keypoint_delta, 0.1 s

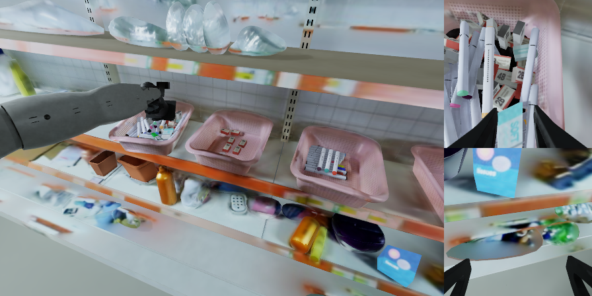R 572 747 196, 51 61 60, 82 -14 -56, 89. L -208 412 768, 4 70 72, 100 0 -6, 33. Base. Head 33 36. Camera 546, 1 59 81, 100 -1 0

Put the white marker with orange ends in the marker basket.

R500500500504500497497501502 L465506523495502502485502496 B500500500
